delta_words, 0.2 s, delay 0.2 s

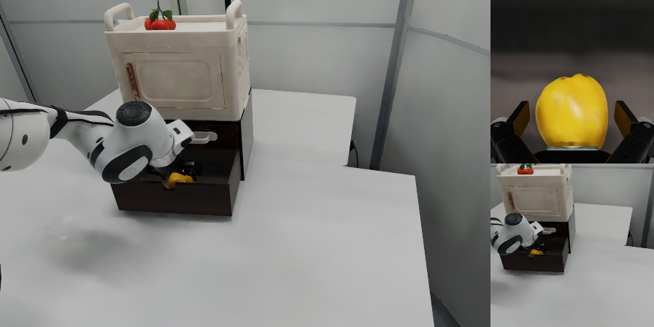R -216 593 814, 7 86 51, 99 0 -13, 89. Camera 662, -3 56 83, 100 5 0

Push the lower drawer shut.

R left 7 up 75 near 43 tipaway 2 close 10
